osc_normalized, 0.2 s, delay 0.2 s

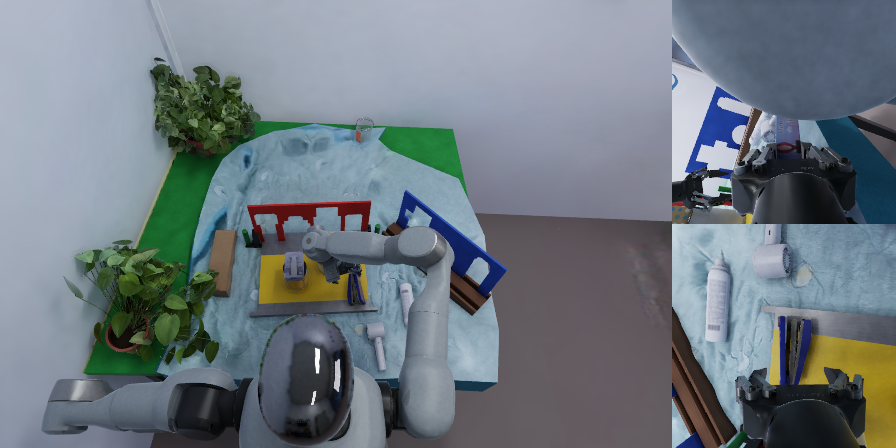R 487 -82 92, 7 -33 -94, -19 92 -34, 82. L 161 43 77, 40 -87 -30, -45 10 -89, 32. Camera -132 -40 1397, 55 1 -84, 2 -100 1

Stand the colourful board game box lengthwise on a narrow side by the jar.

[0.003, 0.006, 0.005, 0.000, 0.000, 0.000, -0.61, 0.009, -0.004, 0.028, 0.011, 0.037, 0.001, 1.00]
